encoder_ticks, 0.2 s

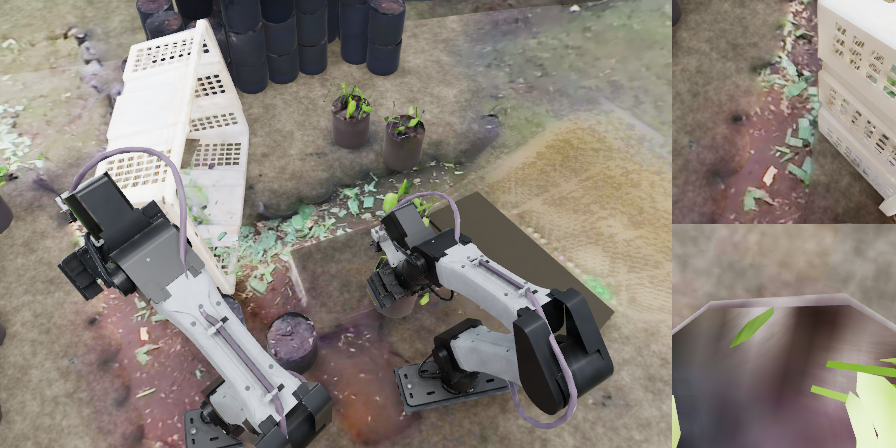R joints 19 56 27 -41 1 1, 187 -129 102, 32 10 -94, 29 -96 0, 73. L joints 33 54 80 -72 1 0, 187 314 381, 59 38 -71, 55 -83 1, 93. Camera -304 95 1084, 55 -12 -83, -21 -98 0
2259,2684,2354,1576,2059,2062,73,2429,2657,2959,1228,2054,2044,93

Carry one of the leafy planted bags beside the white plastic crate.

2285,2789,2409,1628,2064,2078,67,2429,2657,2959,1228,2054,2044,94
